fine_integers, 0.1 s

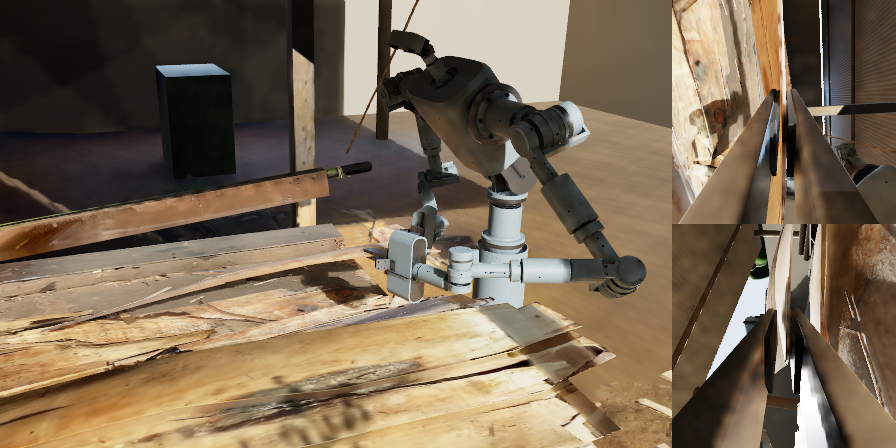R 210 93 205, 74 66 9, 11 2 -99, 9. L 383 245 262, 27 -96 -8, -8 -10 99, 4. Camera 1007 1670 906, -33 -88 -34, -94 35 0
21047,9314,20481,-14021,5839,-7229,867,38343,24517,26184,16503,1454,2906,397

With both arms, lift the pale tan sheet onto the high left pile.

21340,10639,20499,-13987,5854,-7212,0,38640,25907,26193,16506,1450,2890,0
